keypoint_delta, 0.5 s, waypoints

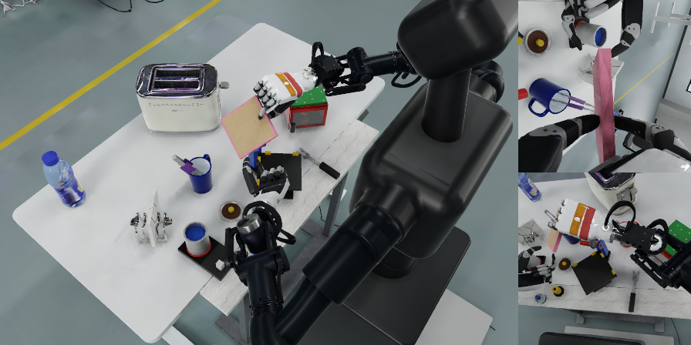R 2 824 772, -63 59 -50, -33 -80 -50, 9, tips -16 117 201, -18 150 206, -23 117 143, -43 121 142, -62 127 142. L -14 896 687, -41 -31 86, 44 76 49, 44, tips 0 114 184, 6 183 187, 14 135 130, 34 139 128, 53 146 128. Camera 1135, 0 81 59, 100 0 0

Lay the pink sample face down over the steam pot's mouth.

R499506493496493498503508507t500500500i500500500 L498498500502505504497494497t500501500i500499500l500500500
